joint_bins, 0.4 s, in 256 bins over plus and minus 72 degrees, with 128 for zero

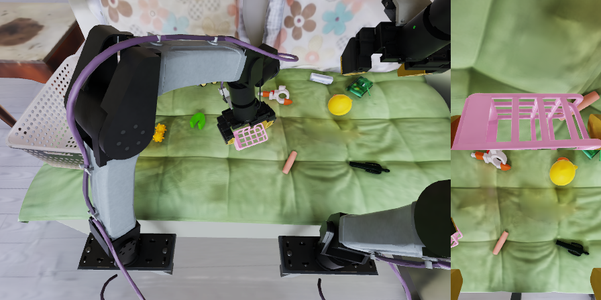R joints -13 78 97 -83 -6 -11, 278 -276 310, 45 0 -89, 0 -100 0, 93. L joints -42 114 91 -58 5 -66, 297 -53 90, 5 -16 -99, 40 -90 17, 89. Camera -83 1 570, 55 1 -83, 2 -100 0

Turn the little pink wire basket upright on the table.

128 128 128 128 128 128 255 135 131 117 141 140 117 132
